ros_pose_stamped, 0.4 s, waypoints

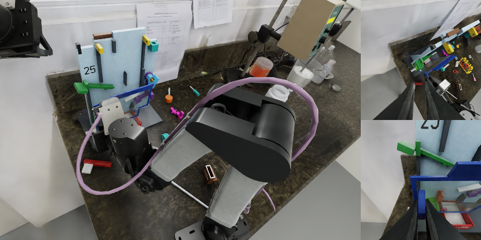R 359 -34 141, 96 20 -20, 21 -98 2, 10. L 384 57 341, 46 -43 -78, -32 -90 30, 17. Camera -34 6 597, 54 -41 -74, -41 -89 20
right_pose: {position: {x: 0.3591, y: -0.0344, z: 0.1410}, orientation: {x: -0.771, y: -0.088, z: -0.628, w: 0.061}}
right_gripper: {position: 0.0099}
left_pose: {position: {x: 0.3840, y: 0.0568, z: 0.3409}, orientation: {x: 0.935, y: -0.116, z: 0.271, w: 0.196}}
left_gripper: {position: 0.0168}

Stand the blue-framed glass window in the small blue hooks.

right_pose: {position: {x: 0.3684, y: -0.0343, z: 0.1592}, orientation: {x: -0.752, y: -0.071, z: -0.651, w: 0.071}}
right_gripper: {position: 0.0000}
left_gripper: {position: 0.0162}
